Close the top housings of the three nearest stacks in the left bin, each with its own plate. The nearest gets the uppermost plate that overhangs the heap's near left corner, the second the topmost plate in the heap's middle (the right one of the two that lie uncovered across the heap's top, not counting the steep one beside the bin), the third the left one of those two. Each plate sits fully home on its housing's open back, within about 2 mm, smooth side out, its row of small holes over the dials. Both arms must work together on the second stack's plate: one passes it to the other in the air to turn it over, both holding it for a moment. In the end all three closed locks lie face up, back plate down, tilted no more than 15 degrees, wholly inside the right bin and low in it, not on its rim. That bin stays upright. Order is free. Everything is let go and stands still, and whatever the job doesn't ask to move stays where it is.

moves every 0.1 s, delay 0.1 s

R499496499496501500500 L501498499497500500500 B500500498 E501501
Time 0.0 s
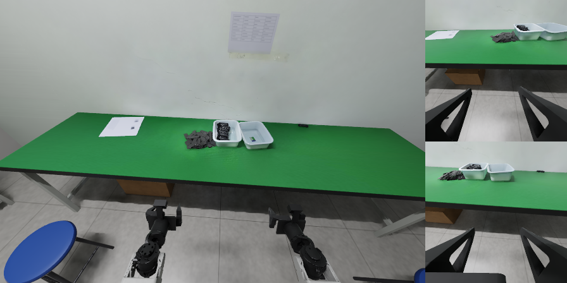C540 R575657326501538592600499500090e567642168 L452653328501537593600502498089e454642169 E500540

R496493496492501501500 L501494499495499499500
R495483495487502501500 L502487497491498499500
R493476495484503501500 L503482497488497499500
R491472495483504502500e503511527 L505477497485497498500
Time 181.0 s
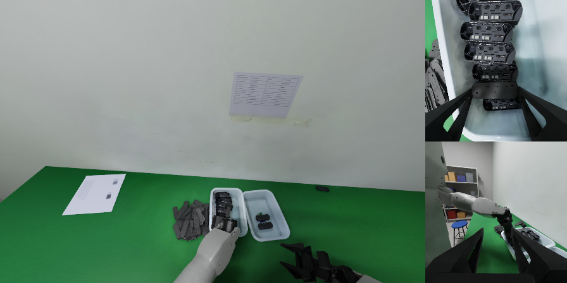C540 R567665285405487530530500595054e656608190 L518724331493591542597515482085e462656220 E500540

L497504498
L497504498
L497504498
L497504498
L497504498
L497504498
L497504498
L497504498
L497504498
L497504498
L497502498
L497500498
L497495498
Re489509488 L498490498
Re487511485 L499482498
R498500499 L502475498
R497502496 L504470497499501496500
R502498500 L504468497498500492500
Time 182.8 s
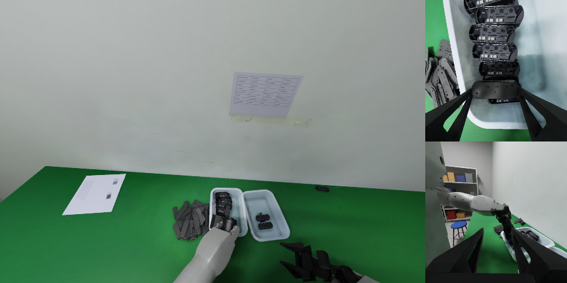C540 R566665285406486530530501595054e654611187 L517719329493591540597515482085e460656219 E500540

R503496504e488509488 L500471495497502488500
R501498501e485512485 L491470500498501486500
R498500498 L492470497497501484500
R496502494 L496473492496501482500
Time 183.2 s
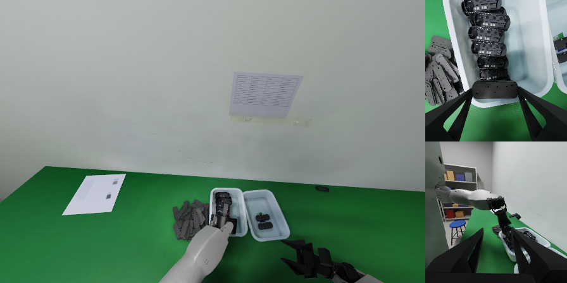C540 R568664287406487530531499595054e652613184 L518709326510593534598497480085e449655219 E500540

R502498500 L499473491496502481500
R504496505e489508491 L498474490496501482500e461489501
R501497503e487510490 L498476488495501482500e459488503
R498499500 L496475491496502482500
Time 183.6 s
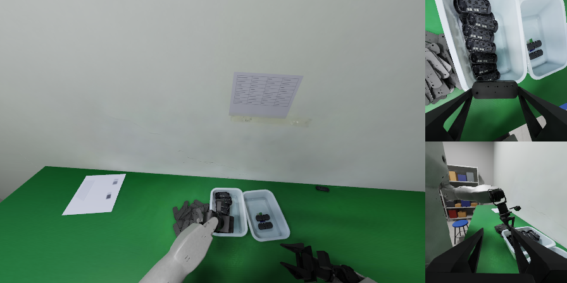C540 R568665286405487529530499595054e650614182 L519701321536590526593469479085e436652219 E500540

R497502494 L495472494496501482500
R502499499 L497472492496501482500
R502497503e490506493 L501475486495502481500e461482504
R501497503e488508492 L501478483494502482500e456479507
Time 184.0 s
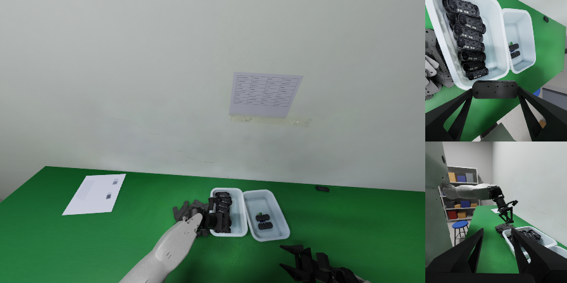C540 R567666284405487529529501596054e648616180 L518691318558579521581445480085e424649218 E500540

R499498500 L496475488494501481500e456477508
R499500497 L489470499497500482500
R493498501 L493472498497501483500
R487496506 L500473490495501481500e474482503
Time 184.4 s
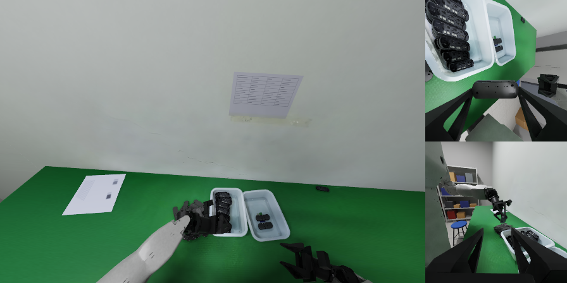C540 R567665285405487530530500595054e645618179 L516683313577563513564425484085e410642219 E500540

R475494510e483516500 L503477486495502482500e473481506
R466490514e479520503 L497481489496502486500
R469489514 L492481502498500490500
R470490513 L498479500498500489500e482485509
